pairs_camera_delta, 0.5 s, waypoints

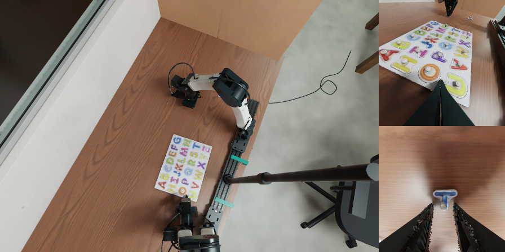R 10 -128 1187, 2 29 96, 33 -90 26, 36. L -12 361 1036, 0 -71 71, 99 -10 -11, 0. Camera 1115, 0 -29 -96

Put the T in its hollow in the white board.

R: position x=-6 y=-5 z=-4 rotation rx=+0.5 ry=-1.6 rz=+0.0 grip=+1 | L: position x=+2 y=+16 z=+14 rotation rx=-7.0 ry=+0.7 rz=+0.3
